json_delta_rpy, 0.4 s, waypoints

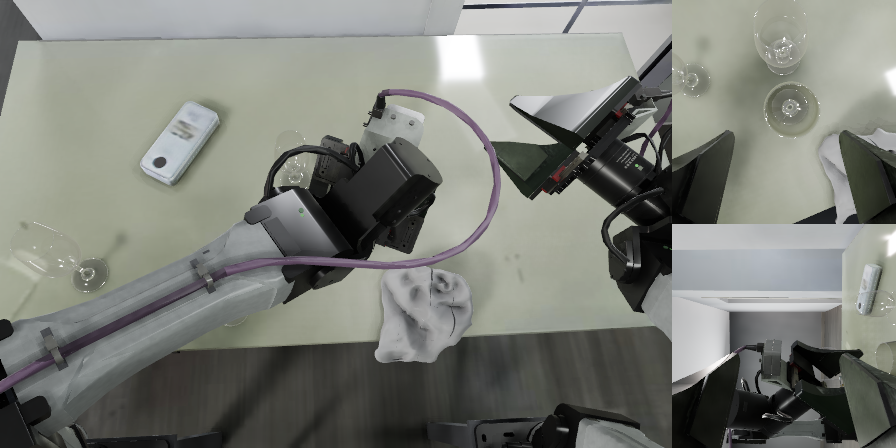R 349 -224 268, 74 67 1, 0 0 -100, 83. L 313 -71 150, 68 -29 -68, -40 -92 -1, 87. Camera 58 -5 718, 37 -3 -93, -4 -100 2

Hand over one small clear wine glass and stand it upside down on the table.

{"right": {"position": {"x": 0.0, "y": 0.0, "z": 0.1}, "grip": 0.94}, "left": {"position": {"x": 19.2, "y": -17.6, "z": -71.4}, "rotation": {"roll": -0.7, "pitch": -0.1, "yaw": -2.2}}}
